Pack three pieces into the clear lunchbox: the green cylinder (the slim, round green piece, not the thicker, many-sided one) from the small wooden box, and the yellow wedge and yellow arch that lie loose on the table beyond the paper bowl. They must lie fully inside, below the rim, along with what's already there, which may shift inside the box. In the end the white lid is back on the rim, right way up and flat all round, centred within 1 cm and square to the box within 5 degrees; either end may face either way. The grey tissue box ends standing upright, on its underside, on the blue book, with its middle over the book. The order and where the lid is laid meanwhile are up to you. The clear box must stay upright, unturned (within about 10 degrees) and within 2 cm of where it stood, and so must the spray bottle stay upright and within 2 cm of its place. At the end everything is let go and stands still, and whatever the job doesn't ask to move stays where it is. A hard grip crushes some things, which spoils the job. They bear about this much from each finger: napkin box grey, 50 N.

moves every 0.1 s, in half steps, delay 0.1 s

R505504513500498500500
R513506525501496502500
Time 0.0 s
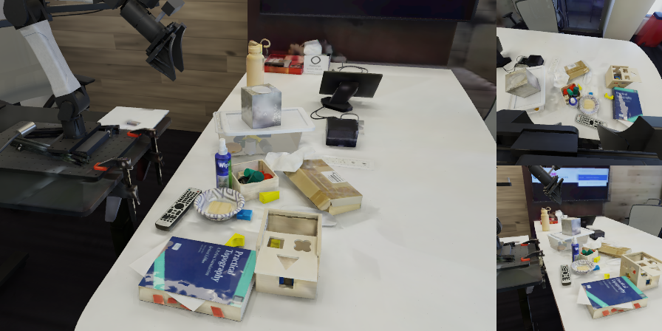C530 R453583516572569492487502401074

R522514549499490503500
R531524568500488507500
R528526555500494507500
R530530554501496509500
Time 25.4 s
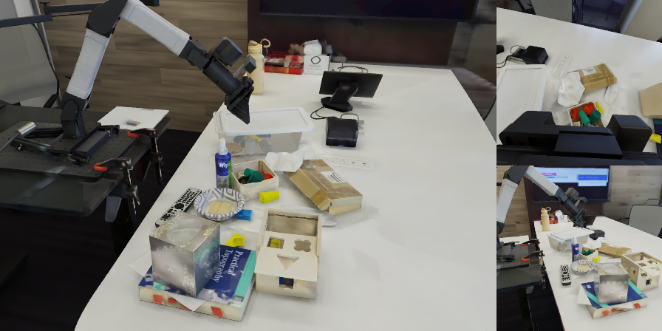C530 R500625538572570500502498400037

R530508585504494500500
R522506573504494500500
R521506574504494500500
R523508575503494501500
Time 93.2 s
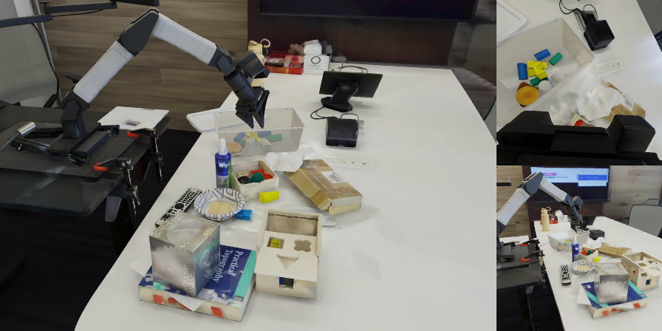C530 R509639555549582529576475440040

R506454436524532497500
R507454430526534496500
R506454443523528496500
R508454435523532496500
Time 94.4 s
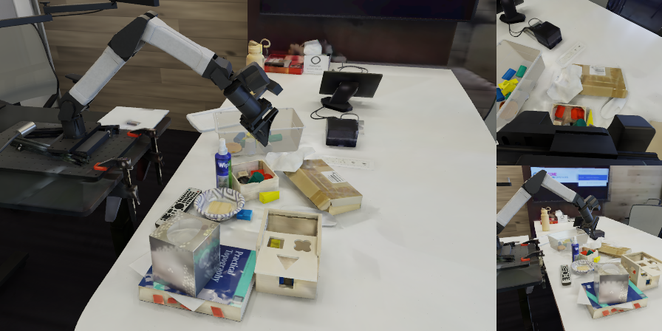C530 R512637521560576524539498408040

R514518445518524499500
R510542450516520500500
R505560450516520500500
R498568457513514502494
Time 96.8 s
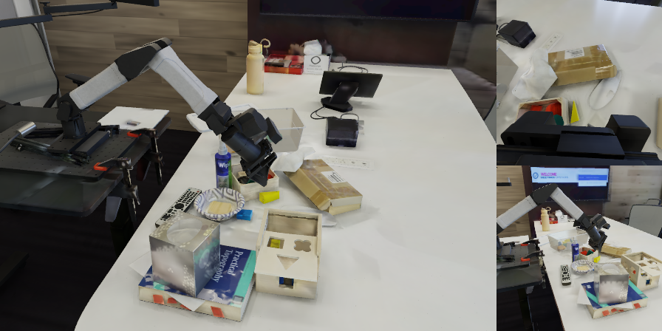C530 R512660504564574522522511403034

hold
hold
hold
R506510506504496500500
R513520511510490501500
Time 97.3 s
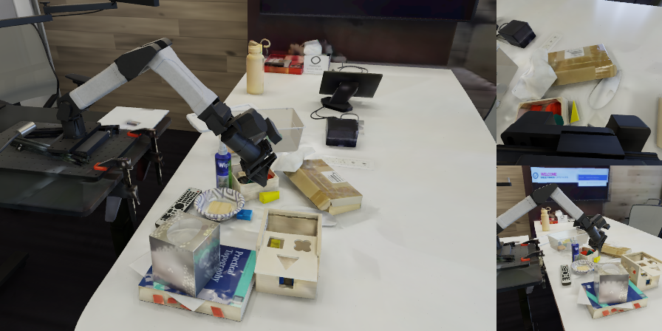C530 R512660504564573523522511403034

R526536520516482504500
R535538523521476504500
R536516518517482497500
R535504516514484492500
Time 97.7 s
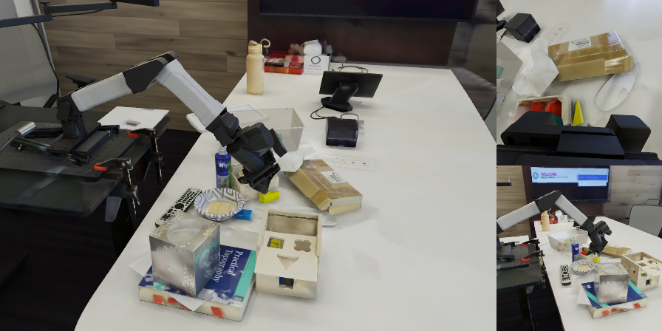C530 R512669507557575534528521406034

R534498515514484492500
R531494509510488494500
R523500507507490496500
R520504507504492495500
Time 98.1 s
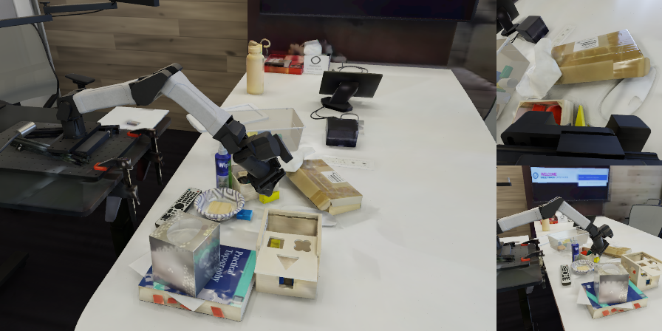C530 R515672509555572543534528410034

R520498502501494495500
R515500502
R517500501
R517500501
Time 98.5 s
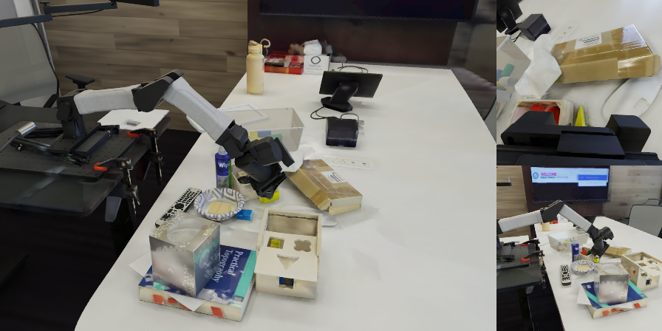C530 R516675510554571546537529412034

R515502502
R515502502
R518502503
R518496503
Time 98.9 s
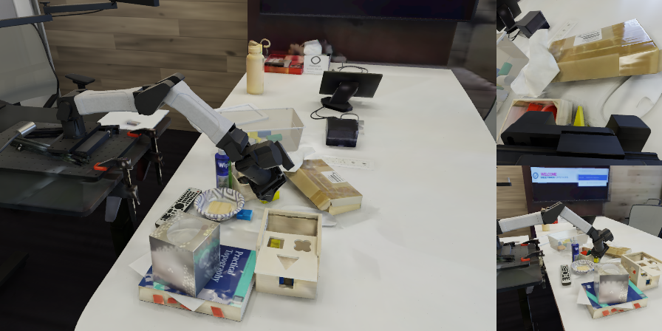C530 R516678510553571546536530412034

R518490503
R518488503
R518488503499500494500
R518488503499500494500
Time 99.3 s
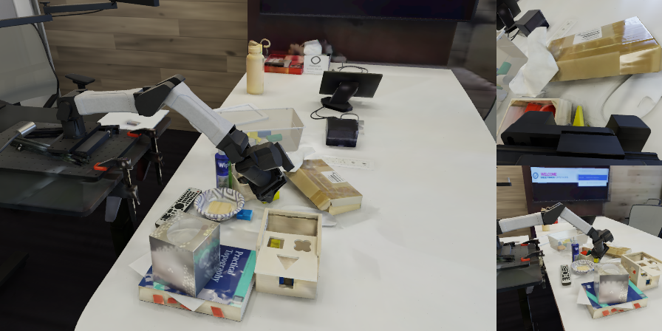C530 R516678510554571546537529412034

R514490503
R508492502
R505496501
hold
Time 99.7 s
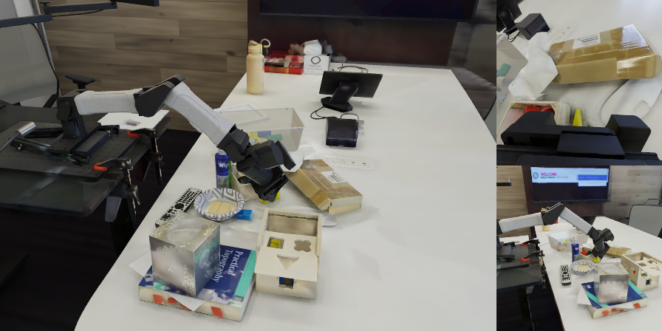C530 R518677509555570545537528412034

hold
hold
hold
hold
R499502503501500502467
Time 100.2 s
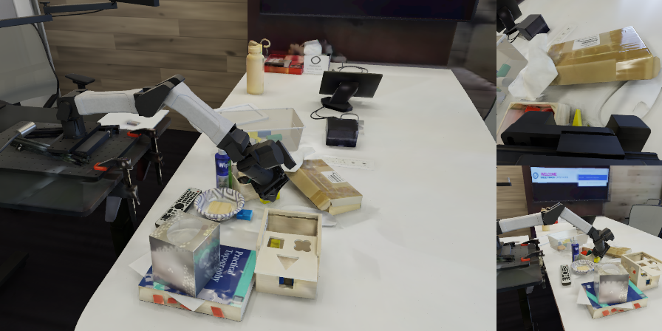C530 R518677509556570545537528411034

R498500501501500502467
R497502502501500502482
R495504503501500502487
R495504503501500502487
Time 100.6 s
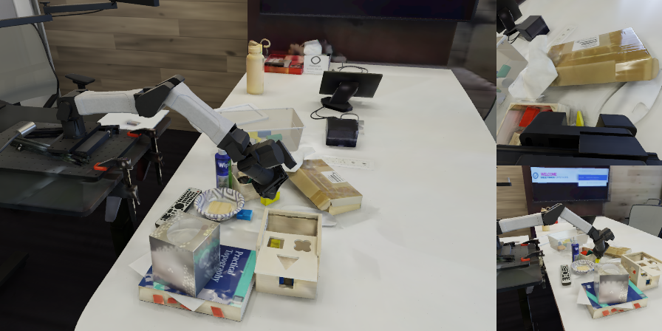C530 R519677509556569545537528411014

R495504503501500502487
R497504502
R495504503
R497504502
R496504500
R497504502
R497504502
R497504502
R497504502
R497502502
R497502502
R497502502
R496502500
R496502500
R502480499499500498490
R510458497498500497490
R516428495498500492490
R525398492495500487490
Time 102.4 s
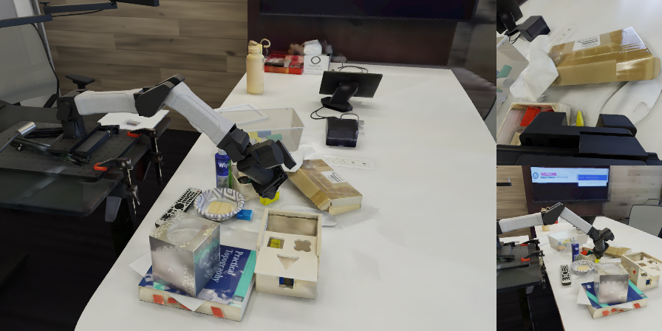C530 R518677510556569546537529412014

R528356497493504484490
R536358495492504479490
R543330498490506476490
R541362494489506478490
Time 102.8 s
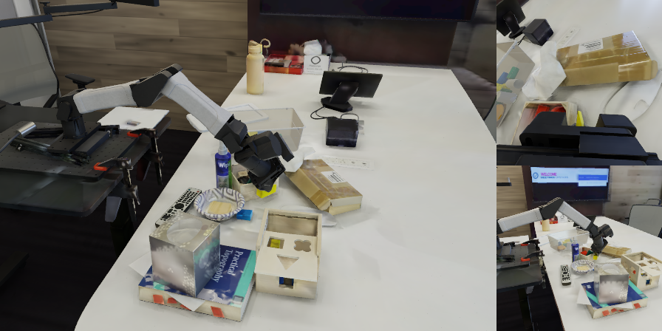C530 R516669511555569546537530412014

R529354501489510478490
R520342509488512479490
R503334536488514479490
R516354528489512478490
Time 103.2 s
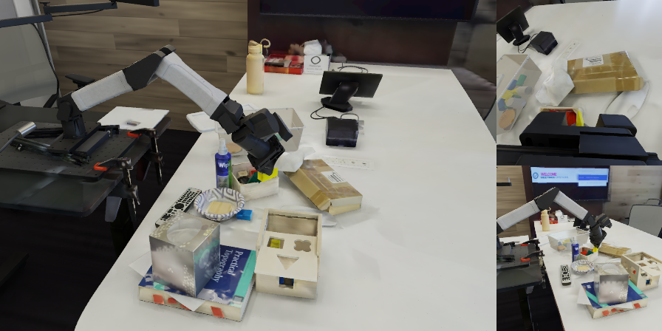C530 R516655514559568543535526410014

R509358543489512478490
R502392550489514481490
R491418559491516485490
R496426568491514485490
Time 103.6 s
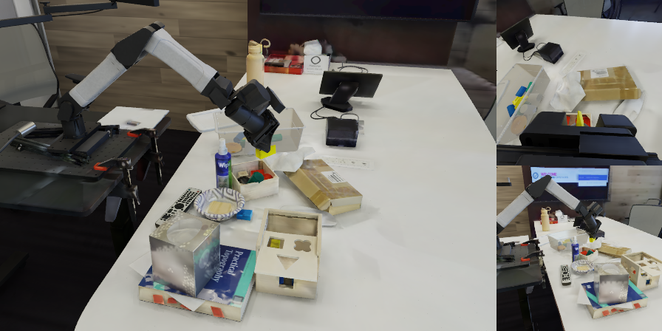C530 R514642524565566538534520408014

R503434540492512486490
R509434539494514485490
R517430544493516481490
R517430555493518481490
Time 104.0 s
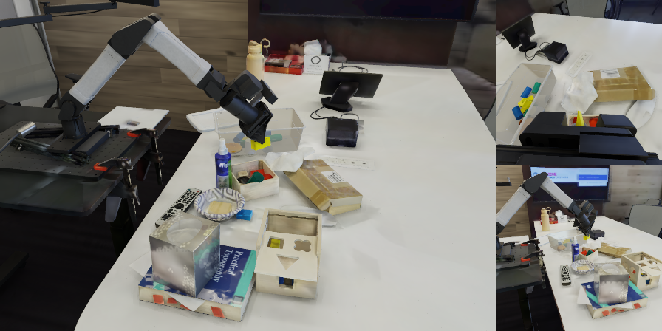C530 R511642536566566535532518407014

R518430545494512482490
R520432549494512482490
R522434549493514481490
R524434556492518479490
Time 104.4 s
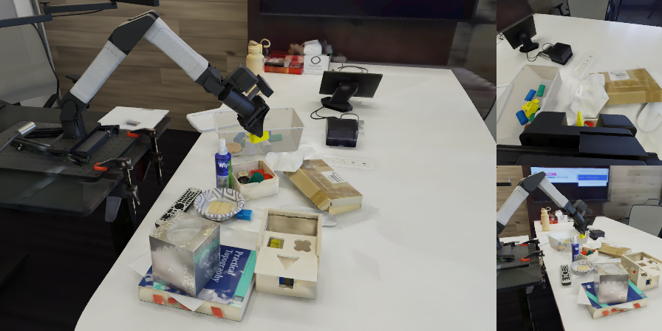C530 R510642547568566532530515406014

R523432542495514480490
R524432548496514481490
R528432551497516479490
R532432558496518477490
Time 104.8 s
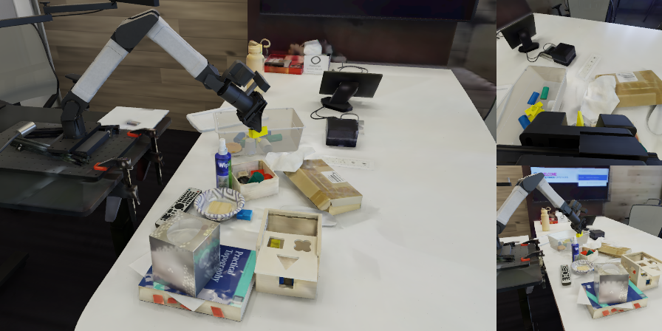C530 R510642559571565527527511404014

R528436546498514480490
R526444552497512483490
R534444554498514480490
R541446562497518479490
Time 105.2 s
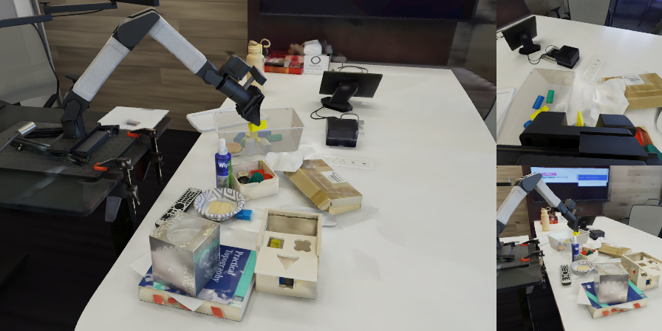C530 R509641568573564525525508404014

R541448550499514479490
R537460555499514482490
R538468556497514483490
R543470565497516483490
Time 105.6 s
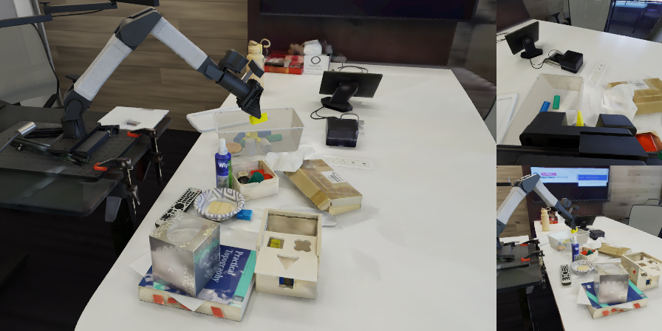C530 R511640580577560521522505403014

R535466551498514485490
R533472555498514485490
R540476555498514485490
R544482562500516484490
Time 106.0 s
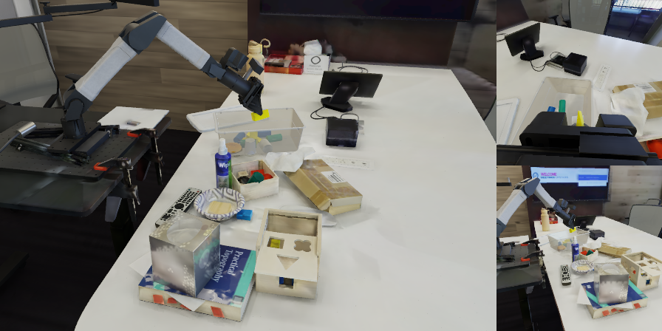C530 R512641590579558518520502402014

R542502559498514485490
R541520550499512487490
R539512526500510488490
R541522506501510490490
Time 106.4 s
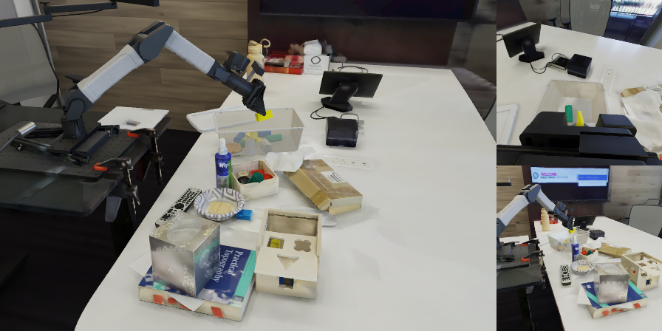C530 R515648601581556515518500402014

R548526499503510489490
R547508500503508486490
R546518498503506489490
R550520498505506488490
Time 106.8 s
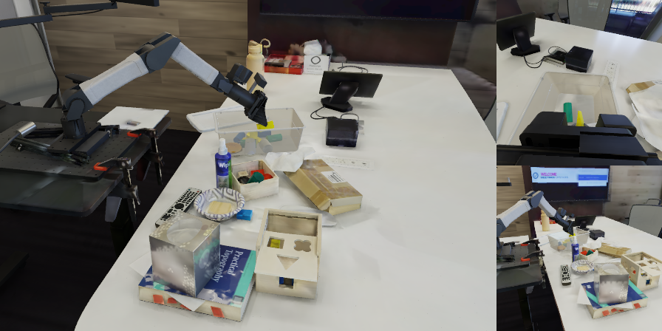C530 R517659602581557513516499401014

R549506501503506486490
R543506498503506489490
R545500497503506489490
R542484496505506488490
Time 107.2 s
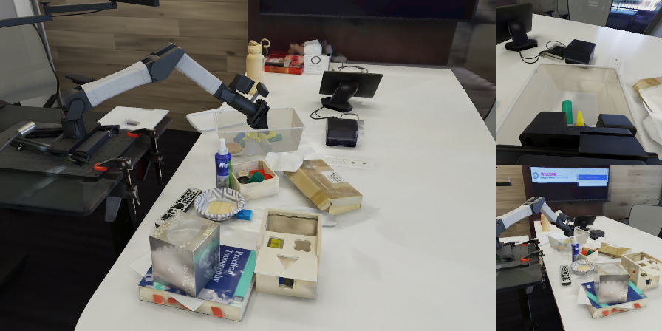C530 R519667603581557513516499401014

R539484491503506489490
R539486491503506489490
R542488492503506489490
R538490489503506489490
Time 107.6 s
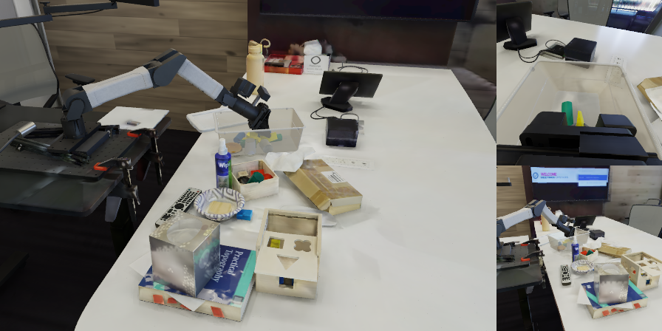C530 R521671604582556513516499401014

R536486486502506492490
R536484486502506492490
R538480486503506489490
R536486486502506492490
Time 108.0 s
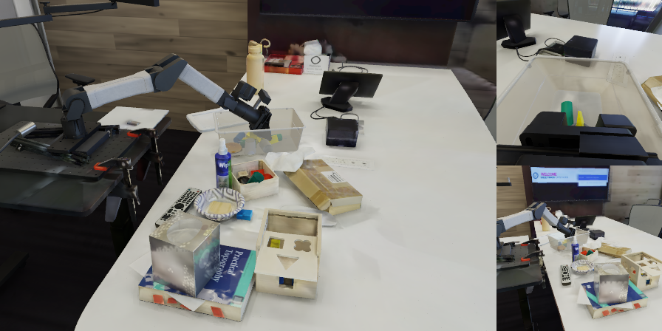C530 R522674604582556513516499401014

R533486485502504492490
R529486483500504493490
R526486482500504493490
R525486480500504493490
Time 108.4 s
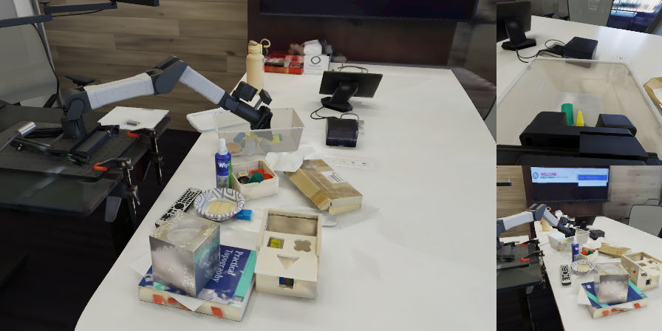C530 R523674605583555513516500401014

R525486480501504495490
R525486480500504496490
R522486482500504496490
R516486488
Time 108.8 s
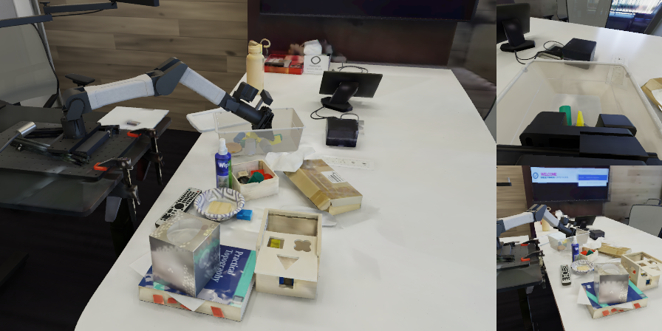C530 R525674604583554513515500401014

R509488495
R507488496
R505492497
R503492498
